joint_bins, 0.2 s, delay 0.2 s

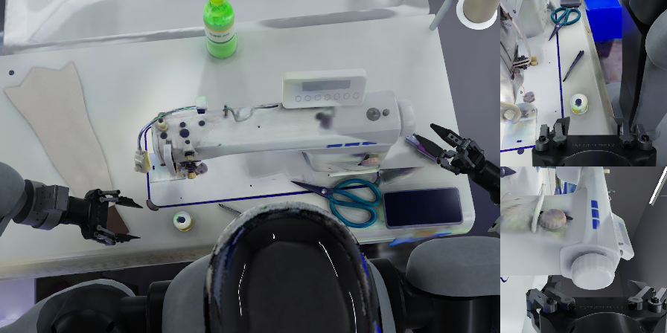R joints -38 1 -68 91 -48 9 78, 309 -339 176, 67 74 6, -9 0 100, 93. L joints 130 -18 -64 -120 -20 -2 66, 201 231 112, -9 -66 -75, -99 14 0, 58. Camera -5 31 1259, 25 -3 -97, -10 -99 0

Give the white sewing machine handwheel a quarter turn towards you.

127 128 128 126 128 128 130 235 128 128 128 128 128 128 128 146
